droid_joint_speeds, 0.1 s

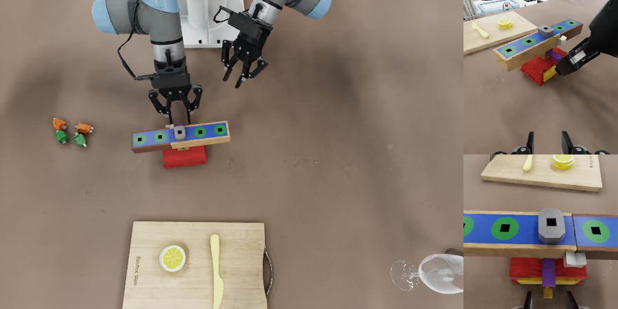R joints 16 -59 97 -75 71 71, 422 -83 57, 51 6 -86, 10 -99 0, 44. L joints -6 -110 -103 -133 -62 -41, 317 64 88, 54 -42 -73, -61 -79 0, 38. Camera 848 10 803, -39 5 -92, 5 100 4

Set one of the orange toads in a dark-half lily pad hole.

[0.03, 0.00, 0.25, -0.24, 0.03, -0.02, 0.50, 0.00, 0.00, 0.00, 0.00, 0.00, 0.00, 0.57]
